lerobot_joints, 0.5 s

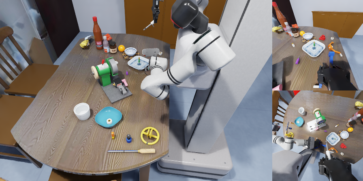R joints 55 27 -95 -104 -48 -110 218, 197 -254 396, -2 9 -100, 30 -95 -9, 16. L joints -47 -126 149 83 151 40 -192, 206 -206 70, 13 -70 -70, -98 -19 1, 27. Camera 158 725 807, 11 -70 -71, -99 -15 -1
{"right_j1.pos": 54.9, "right_j2.pos": 26.8, "right_j3.pos": -95.0, "right_j4.pos": -103.9, "right_j5.pos": -48.4, "right_j6.pos": -109.9, "right_j7.pos": 217.7, "right_grip.pos": 25, "left_j1.pos": -46.7, "left_j2.pos": -125.6, "left_j3.pos": 148.6, "left_j4.pos": 82.8, "left_j5.pos": 150.8, "left_j6.pos": 40.2, "left_j7.pos": -192.0, "left_grip.pos": 42}

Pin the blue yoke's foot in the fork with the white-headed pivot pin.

{"right_j1.pos": 54.9, "right_j2.pos": 26.8, "right_j3.pos": -95.0, "right_j4.pos": -103.9, "right_j5.pos": -48.4, "right_j6.pos": -109.9, "right_j7.pos": 217.7, "right_grip.pos": 0, "left_j1.pos": -53.4, "left_j2.pos": -126.2, "left_j3.pos": 151.5, "left_j4.pos": 82.0, "left_j5.pos": 149.4, "left_j6.pos": 40.9, "left_j7.pos": -197.3, "left_grip.pos": 43}
